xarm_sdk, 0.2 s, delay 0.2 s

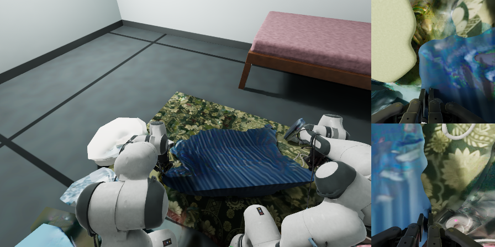R 346 -706 199, -35 -3 -94, -7 -100 6, 10. L 392 184 172, -34 0 -94, 3 -100 -2, 9. Camera -53 72 1128, 66 -4 -75, -7 -100 -1
right.set_servo_cartesian([345.8, -706.3, 199.5, 176.6, 20.0, -5.4])
right.set_gripper_position(98)
left.set_servo_cartesian([392.5, 184.0, 171.7, -179.0, 20.0, 2.1])
left.set_gripper_position(85)

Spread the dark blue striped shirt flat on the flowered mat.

right.set_servo_cartesian([365.0, -707.5, 196.6, 177.0, 19.7, -5.7])
right.set_gripper_position(0)
left.set_servo_cartesian([410.3, 181.6, 169.4, -178.9, 19.9, 2.6])
left.set_gripper_position(3)
